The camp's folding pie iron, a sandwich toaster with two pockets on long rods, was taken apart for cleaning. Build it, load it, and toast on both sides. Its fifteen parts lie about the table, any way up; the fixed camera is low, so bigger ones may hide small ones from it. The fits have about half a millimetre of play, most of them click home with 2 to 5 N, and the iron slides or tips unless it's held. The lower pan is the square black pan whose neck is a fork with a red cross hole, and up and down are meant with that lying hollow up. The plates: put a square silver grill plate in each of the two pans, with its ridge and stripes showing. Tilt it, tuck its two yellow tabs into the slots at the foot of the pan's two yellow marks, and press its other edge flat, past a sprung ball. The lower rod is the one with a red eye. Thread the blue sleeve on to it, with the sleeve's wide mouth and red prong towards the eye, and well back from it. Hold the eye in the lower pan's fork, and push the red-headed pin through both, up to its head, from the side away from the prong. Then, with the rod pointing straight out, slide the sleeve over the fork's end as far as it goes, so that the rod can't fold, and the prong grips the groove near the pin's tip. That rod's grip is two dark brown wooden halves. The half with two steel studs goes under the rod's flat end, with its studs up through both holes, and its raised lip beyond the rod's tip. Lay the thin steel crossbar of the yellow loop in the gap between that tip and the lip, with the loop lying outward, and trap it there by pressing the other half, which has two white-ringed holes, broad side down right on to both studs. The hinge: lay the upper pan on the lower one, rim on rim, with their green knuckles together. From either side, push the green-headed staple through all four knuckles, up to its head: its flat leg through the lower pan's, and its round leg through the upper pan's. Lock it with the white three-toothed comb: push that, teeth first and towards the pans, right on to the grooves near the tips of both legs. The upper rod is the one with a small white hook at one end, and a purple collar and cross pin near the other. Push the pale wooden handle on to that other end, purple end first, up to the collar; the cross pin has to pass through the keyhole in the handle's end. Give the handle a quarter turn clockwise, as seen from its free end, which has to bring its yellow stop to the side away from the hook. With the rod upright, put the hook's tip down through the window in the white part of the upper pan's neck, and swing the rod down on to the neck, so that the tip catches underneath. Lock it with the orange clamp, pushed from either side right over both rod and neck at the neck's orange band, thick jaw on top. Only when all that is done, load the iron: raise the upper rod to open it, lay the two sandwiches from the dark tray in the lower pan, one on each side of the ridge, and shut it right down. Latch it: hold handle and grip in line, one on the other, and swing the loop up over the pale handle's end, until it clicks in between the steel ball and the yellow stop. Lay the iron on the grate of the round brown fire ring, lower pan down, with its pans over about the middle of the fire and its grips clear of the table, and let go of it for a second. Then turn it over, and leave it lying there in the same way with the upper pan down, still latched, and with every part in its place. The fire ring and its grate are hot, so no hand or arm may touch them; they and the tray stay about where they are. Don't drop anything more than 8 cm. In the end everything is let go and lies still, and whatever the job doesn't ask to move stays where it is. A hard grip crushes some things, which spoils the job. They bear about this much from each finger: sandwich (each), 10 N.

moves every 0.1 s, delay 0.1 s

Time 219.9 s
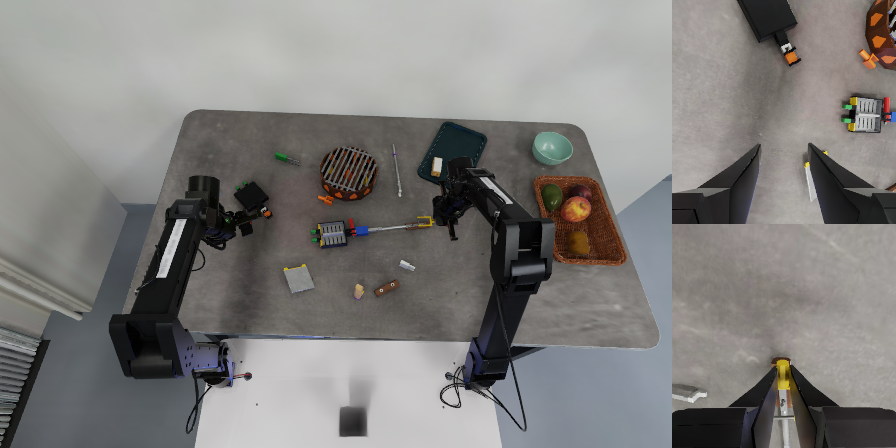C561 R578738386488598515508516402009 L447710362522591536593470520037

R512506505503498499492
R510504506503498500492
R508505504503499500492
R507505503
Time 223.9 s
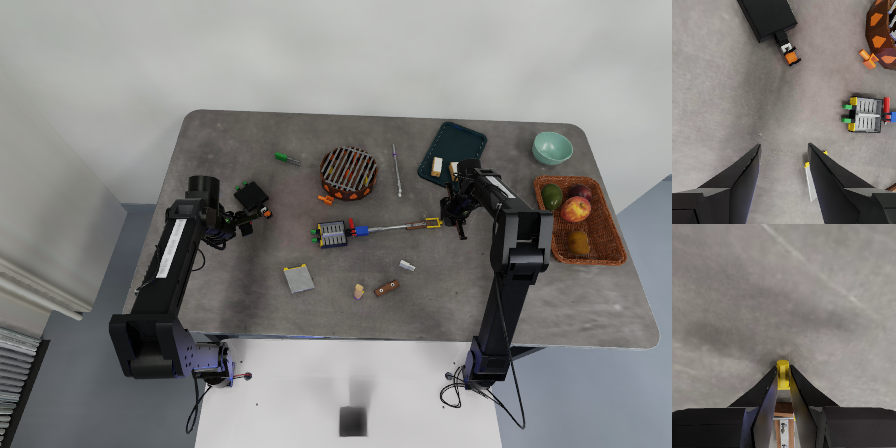C561 R586745390489599511512512401009 L447710362522591536593470520037

R503501496491501497492
R503501496491501497492
R503501496493501497492
R503501497496501498492
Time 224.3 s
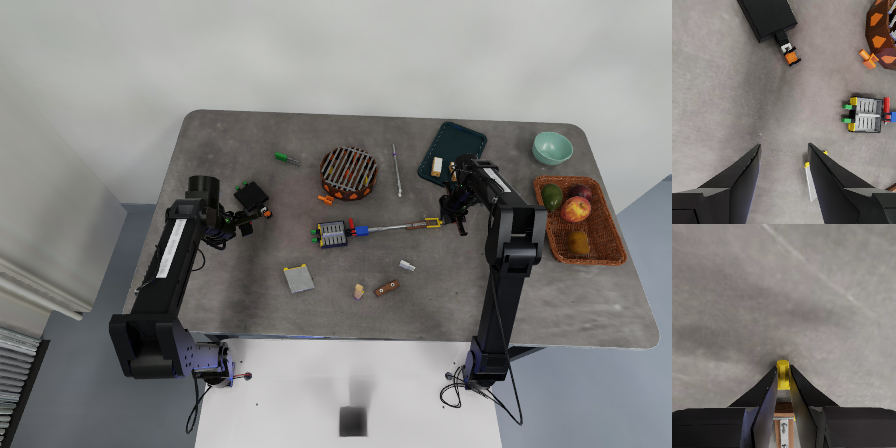C561 R586745390490599502512503401009 L447710362522591536593470520037

R503501498
R502501498
R502501498
R502501498
R502500498
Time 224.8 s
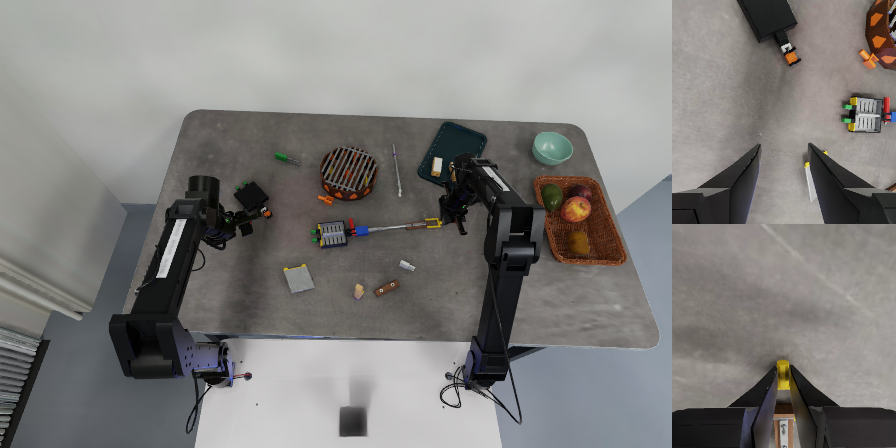C561 R586746389490600500512501401009 L447710362522591536593470520037

R502500498
R501500499
R501501499
hold
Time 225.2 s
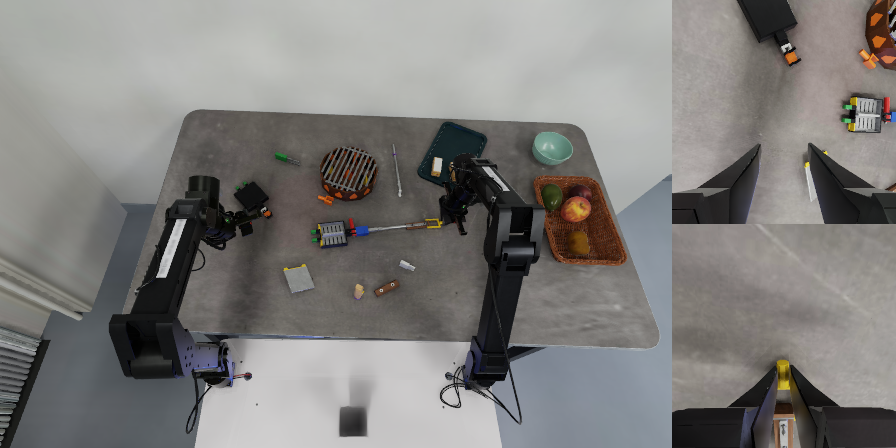C561 R586745389491600500512501401009 L447710362522591536593470520037

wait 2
R500500500500500499516
R500500500500500499516
R501500500500500500513
R497500501
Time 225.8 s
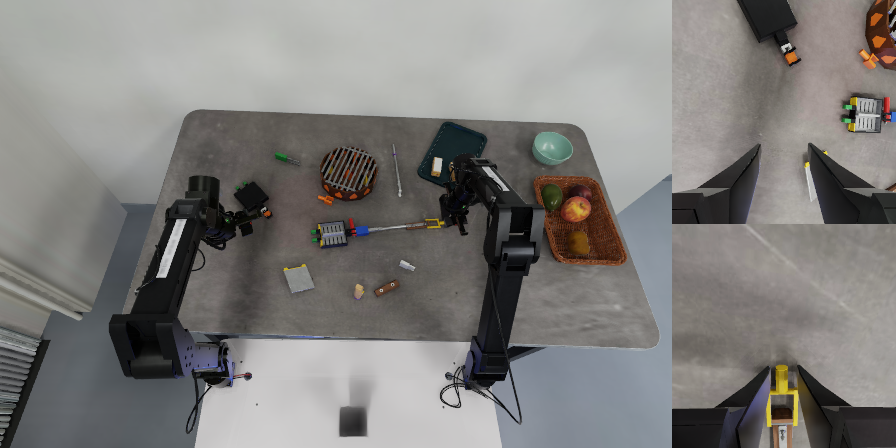C561 R587746389494600499511500401022 L447710362522591536593470520037

R496500501
R497499501
R498499501
R495489499
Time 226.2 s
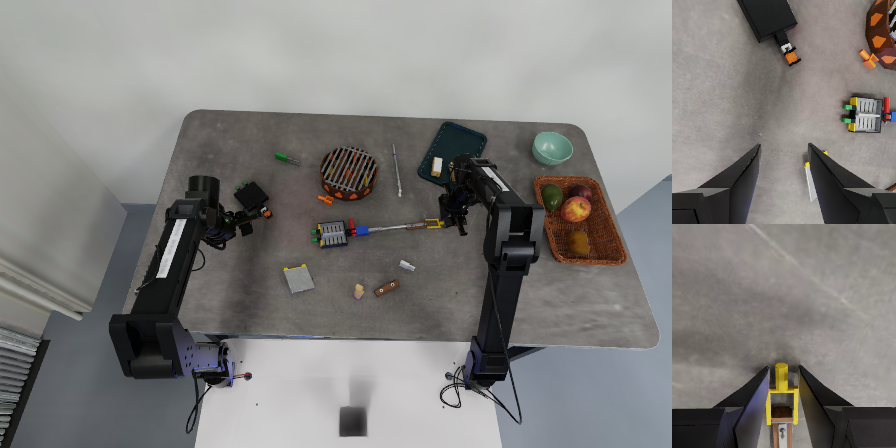C561 R586746389492600499511500401024 L447710362522591536593470520037

R491480497500498500500
R482475491500497499500
R473476486500496499500
R479484488500497499500
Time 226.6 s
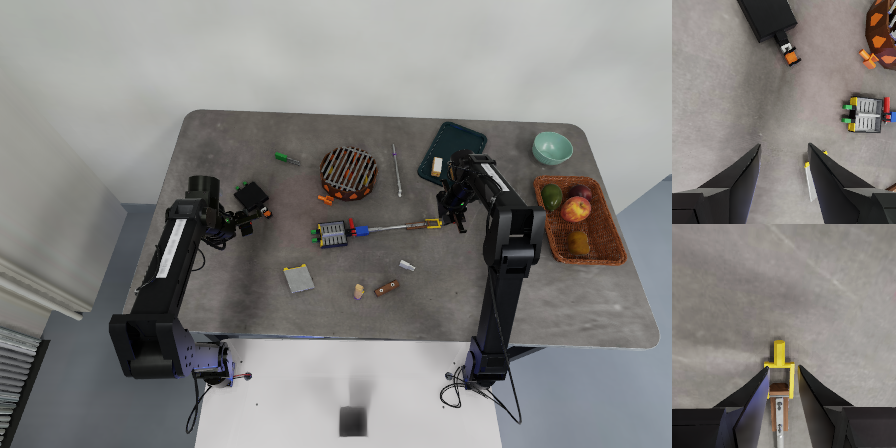C561 R582740387492600499514500401024 L447710362522591536593470520037

R479489486499497499523
R476490483499497498523
R473488480499497498514
R470488478500496498500
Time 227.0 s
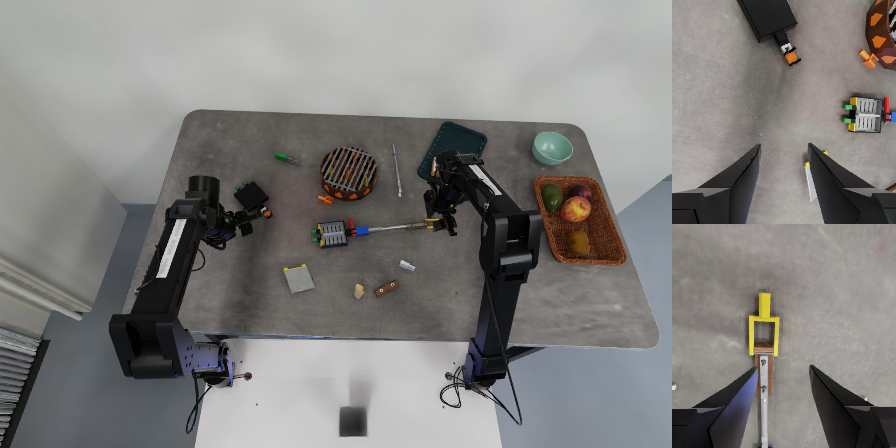C561 R572735382493600498519499402045 L447710362522591536593470520037

R473489476500496498500
R474490476500496498500
R474492475500495498500
R475495473500495497500
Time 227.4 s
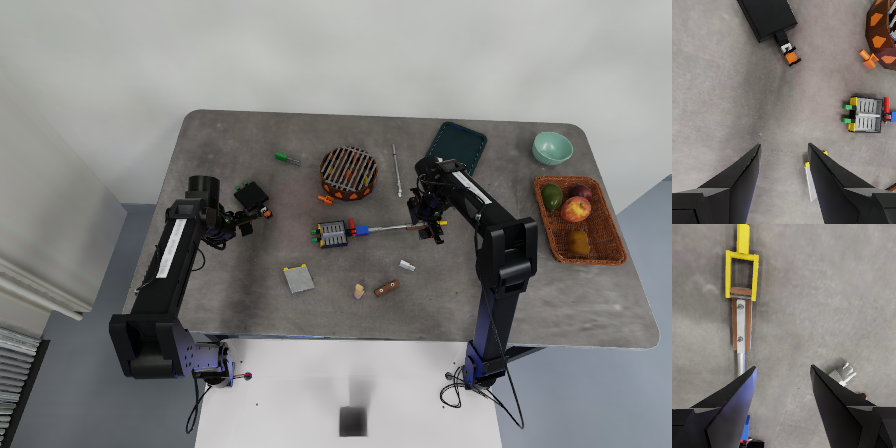C561 R561732373494600497526498403046 L447710362522591536593470520037

R476495472501496497500
R478497471501496498500
R479500471502496499500
R480502471502496498500
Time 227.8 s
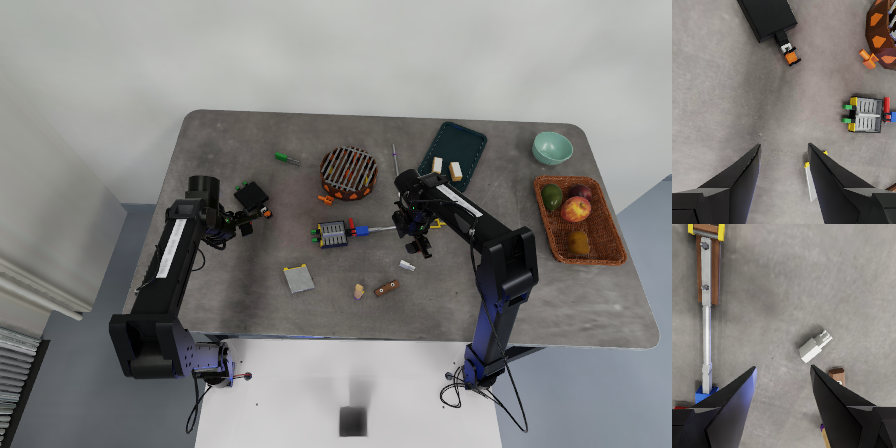C561 R551731362497600496533497406046 L447710362522591536593470520037

R482504470502495498500
R484505470502495499500
R487506473502496499500
R491503482502498499500
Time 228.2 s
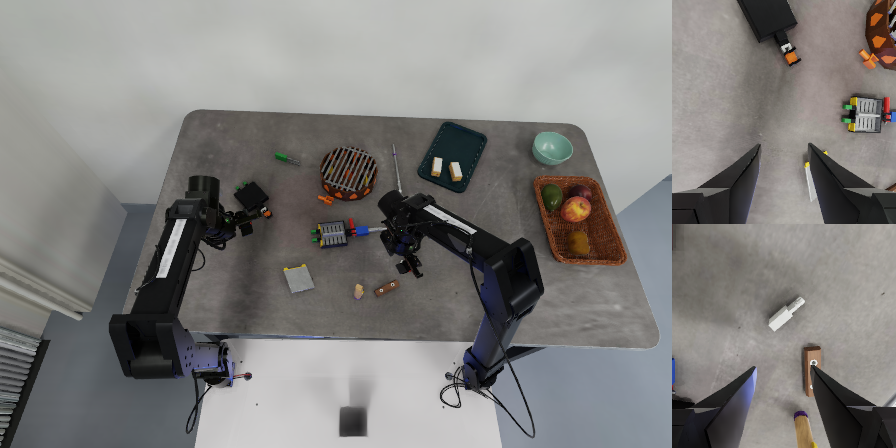C561 R544733349499600496540497408046 L447710362522591536593470520037

R494504486502499499500
R497506488502499499500
R497506488502498499500
R497504491
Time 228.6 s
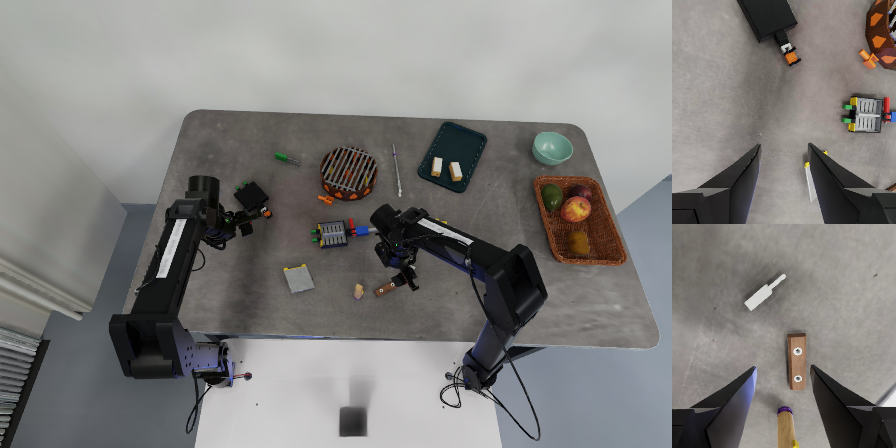C561 R542736343500600497542497409046 L447710362522591536593470520037

R497503493
R498503494501499500500
R499502494
R499502494
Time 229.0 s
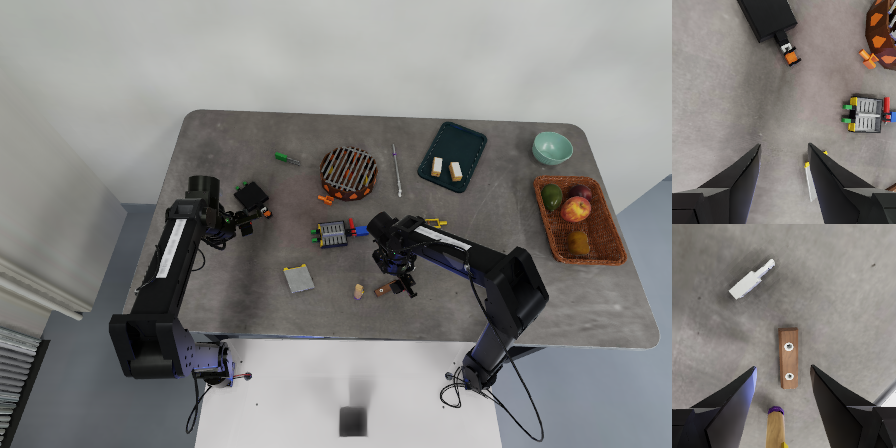C561 R541737340500600497544498410046 L447710362522591536593470520037

R498502494502499500500
R498501496
hold
hold
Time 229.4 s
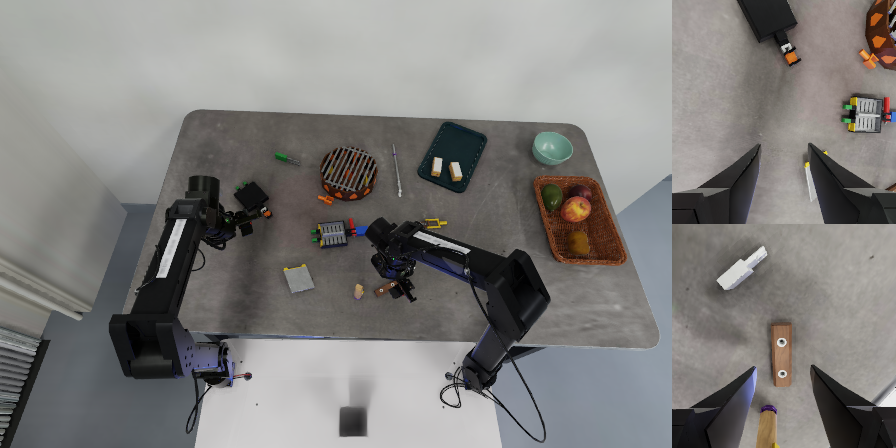C561 R540738338500600498545498411046 L447710362522591536593470520037

hold
hold
hold
hold
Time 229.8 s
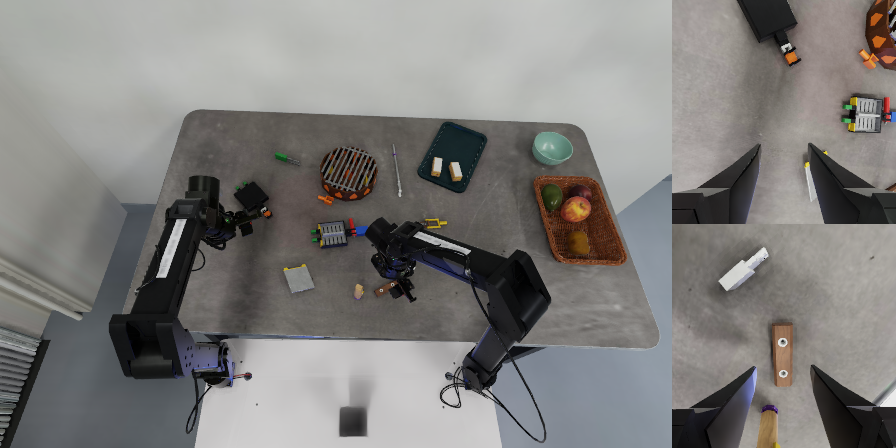C561 R540738338500600499545499411046 L447710362522591536593470520037

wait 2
R500506500
R500512500
R499513500
R499511500
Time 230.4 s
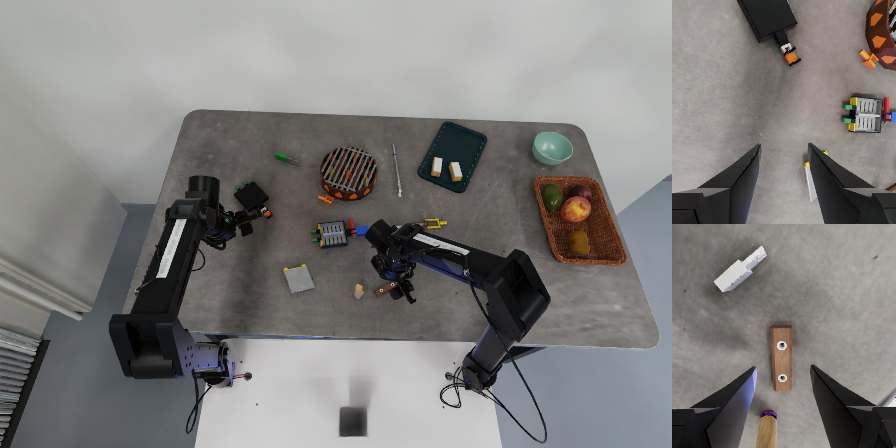C561 R540741338500600499545499411046 L447710362522591536593470520037

R499509500
R499509500500499500500
R499509501
R499509501
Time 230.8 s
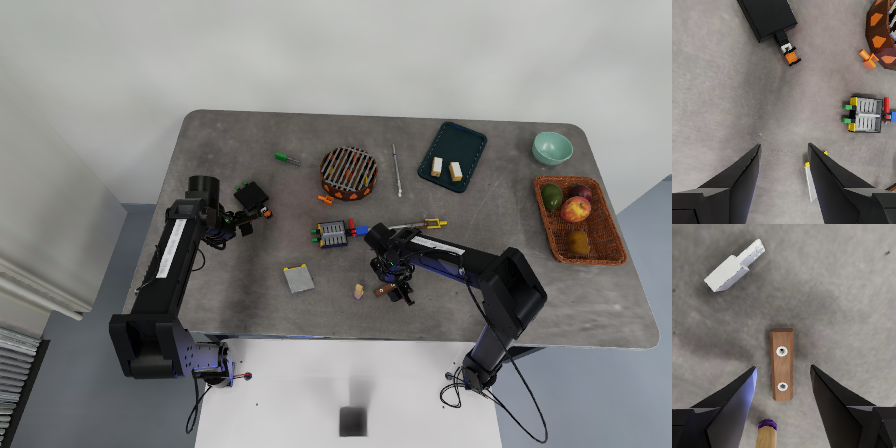C561 R540744338500600499545499411046 L447710362522591536593470520037

R500507500
R500504500500499500460
R500502500500499500460
R500501500500499500467
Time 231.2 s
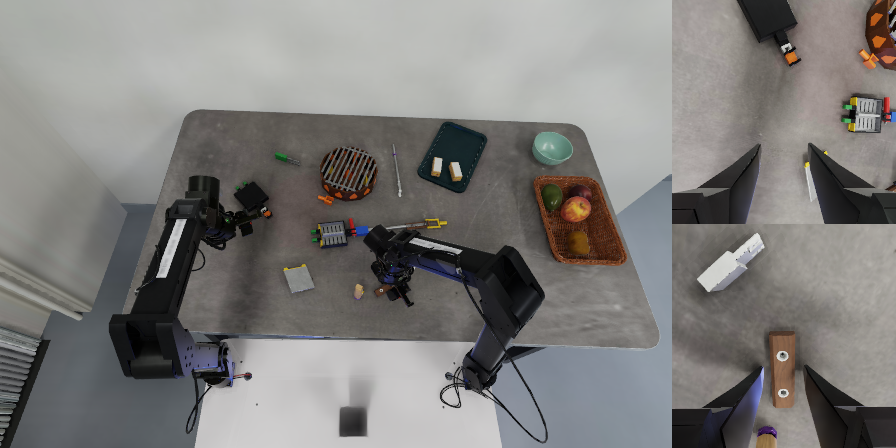C561 R540746338500600499545500411027 L447710362522591536593470520037

R500501500500500499482
R500501500500499499482
R501501500500500500482
hold
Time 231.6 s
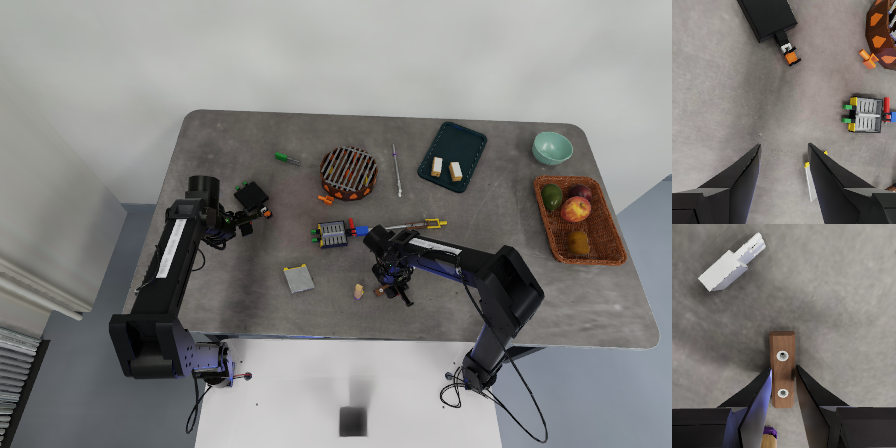C561 R540746338500600500545500411020 L447710362522591536593470520037

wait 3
R500491502
R500481505
R501475518500503500490
R502474529500506500490
R504479533500507500490
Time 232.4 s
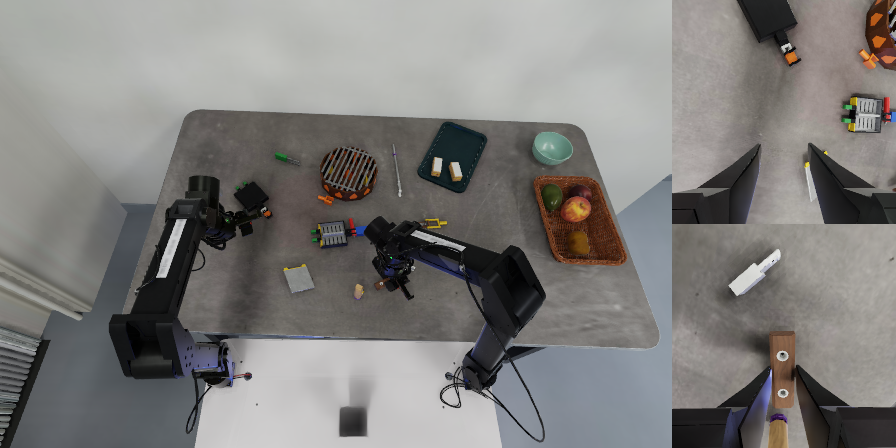C561 R540739344500600500542501409020 L447710362522591536593470520037

R507482533499506499490
R507485529499505499490
R509487529499505500490
R512488530499506500490
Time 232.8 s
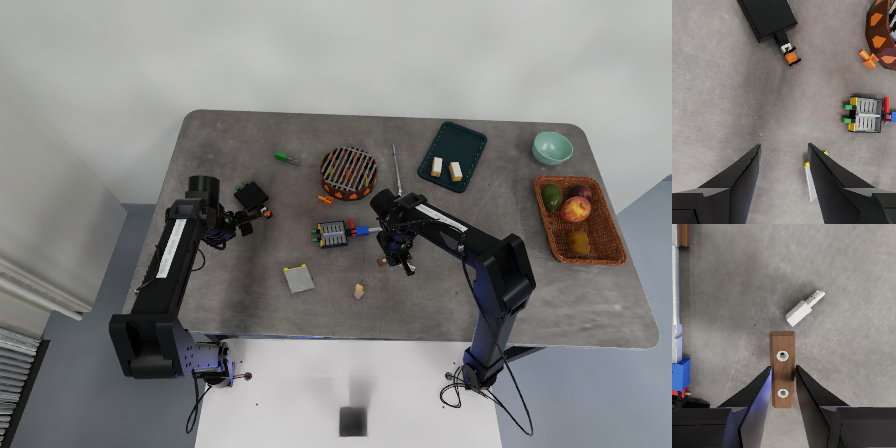C561 R542734355500600500535500406020 L447710362522591536593470520037

R511489530500506500490
R513493529500506500490
R516498530499507500490
R516500529499506500490
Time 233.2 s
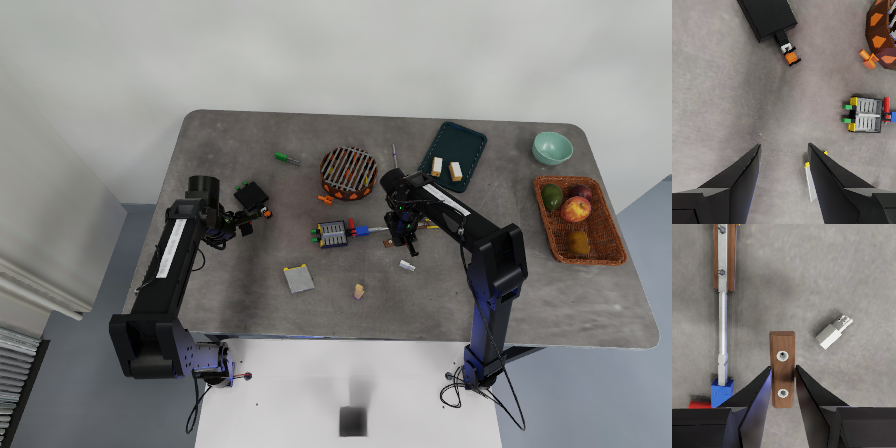C561 R547731368500600501526500404020 L447710362522591536593470520037

R517502528500506500490
R517503525500505501490
R515503522500505501490
R510502517500503501490
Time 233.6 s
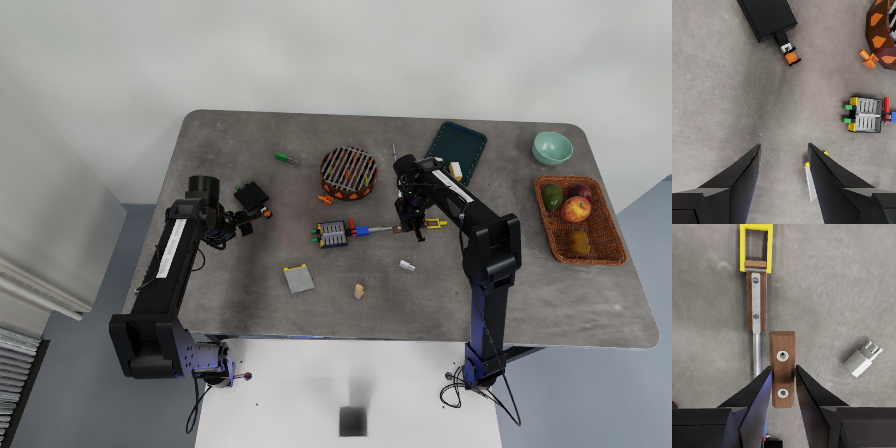C561 R555733378501600501518500402020 L447710362522591536593470520037

R507504512500502501490
R506506509499502501490
R505506508
R503505507
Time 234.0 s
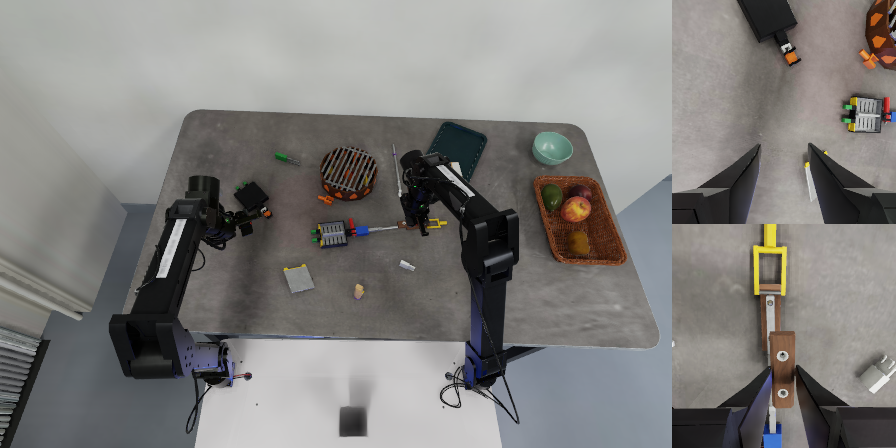C561 R558735383501600500514500401020 L447710362522591536593470520037

R502503506501501501490
R501503506
R502504506
R502505506500501500490
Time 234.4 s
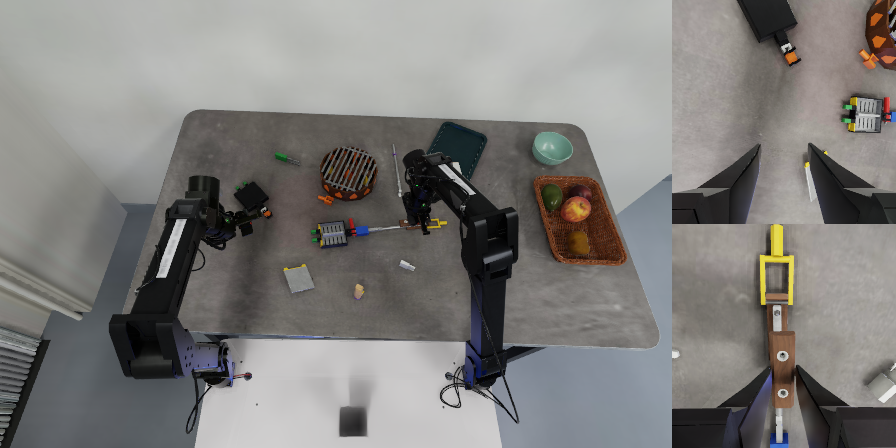C561 R560737385501600500513500401020 L447710362522591536593470520037

R501503505
R500500503
R500498502
R499498502
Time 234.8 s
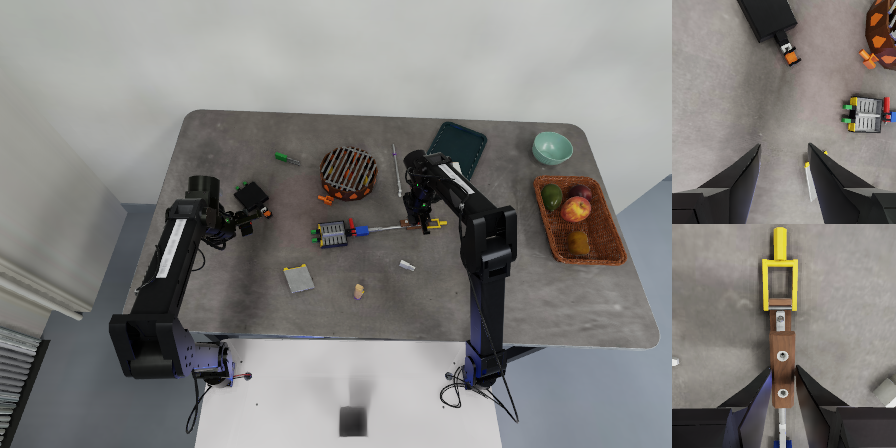C561 R561738386501600500513500401020 L447710362522591536593470520037

R499498502
hold
hold
hold
hold
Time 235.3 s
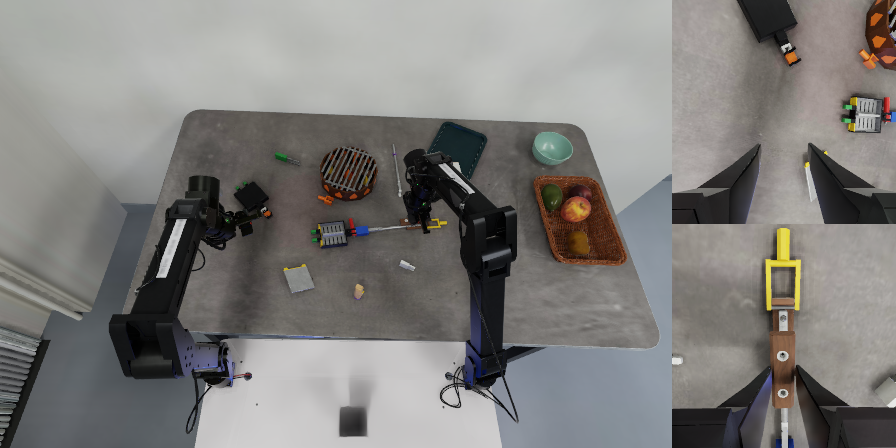C561 R561738386501600500513500401020 L447710362522591536593470520037

R506501500
R512502501499500501490
R515503501
R515503502499500502490
R509502501
R502502501
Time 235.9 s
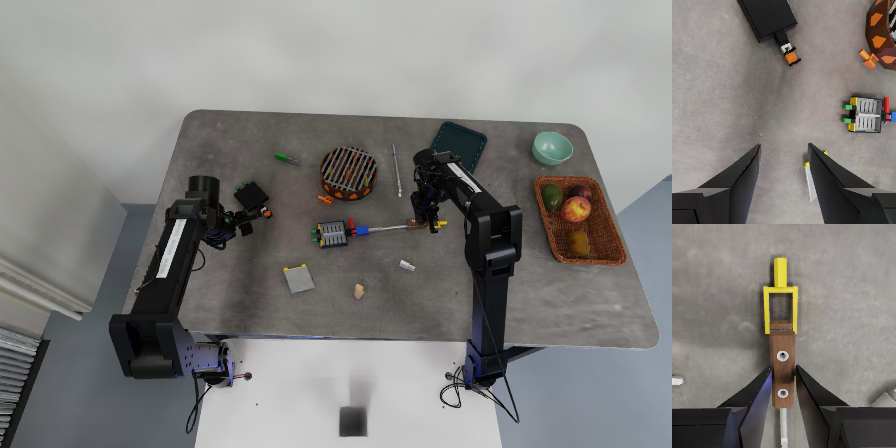C561 R566739387500600499512499401020 L447710362522591536593470520037

R498504500
R498505500
R499505500
R499505500
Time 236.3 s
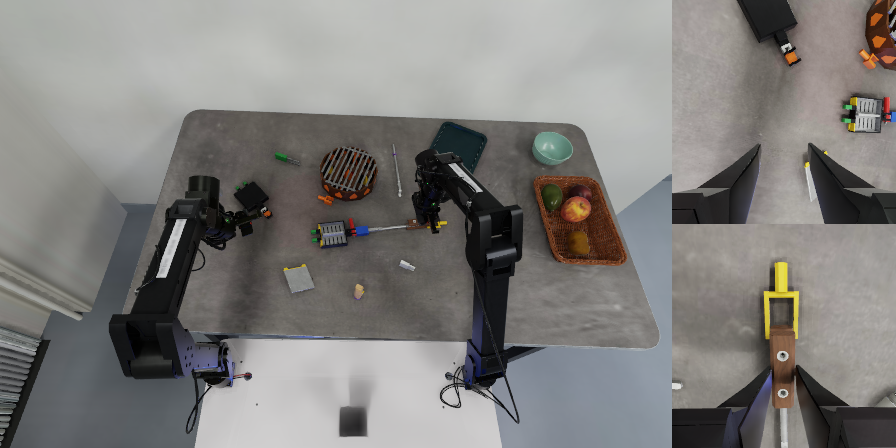C561 R567740387499600499512499401020 L447710362522591536593470520037

R498505500
R498505500
R499505500
R500506500
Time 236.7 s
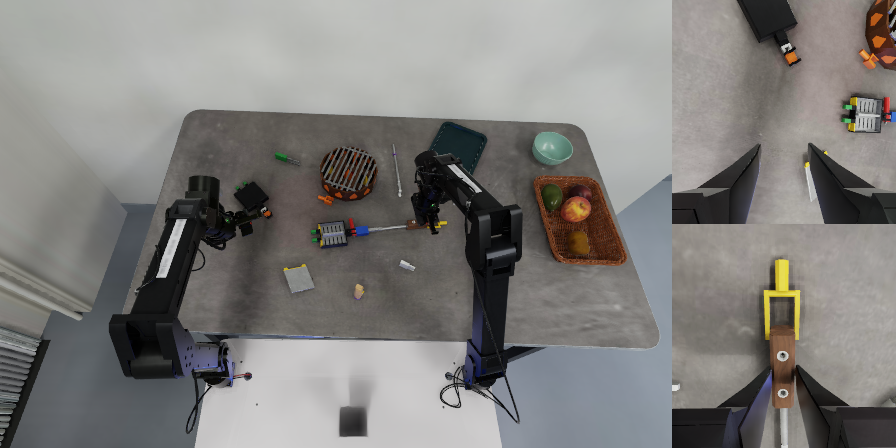C561 R566741387499600499512499401020 L447710362522591536593470520037

R500506500
R500507499
R501509499
R501507499
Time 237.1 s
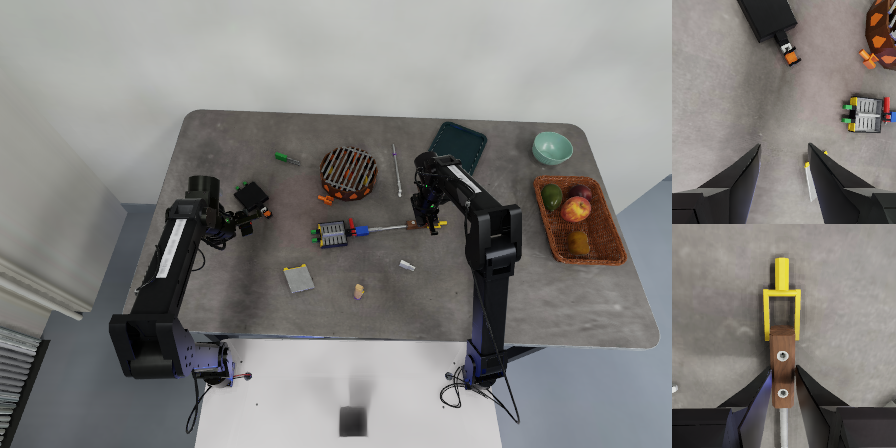C561 R566742387499600499512499401020 L447710362522591536593470520037

R500505499
R500504499
R501504499
R501504499
R501504499
R500504499
R500503499
R500503499
R500504499
R501503499
R500503499
R500503499
R500502499499500500514 L507505499498507503540
R501500499 L515510497496515506540
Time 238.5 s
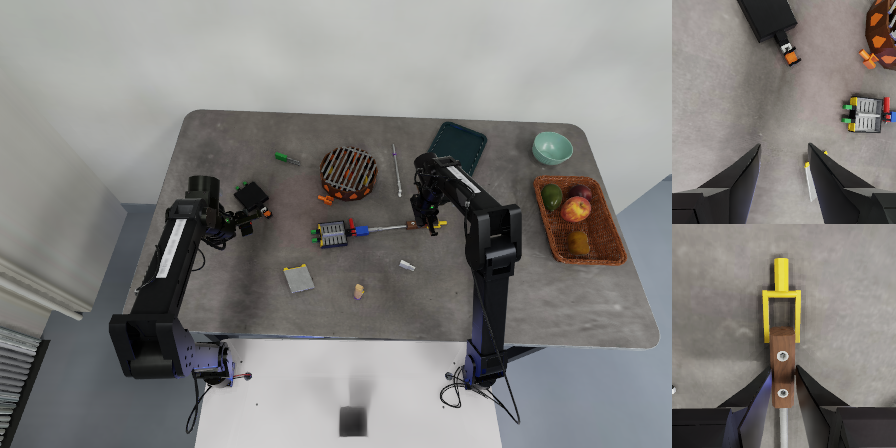C561 R566742387499600499512500401020 L447711362522591535594470519043

R501500499500500500513 L520514496495520508537
R500495501 L519514495495520509518
R499494502 L518513494496520509507
R499493503 L518513493496520508500
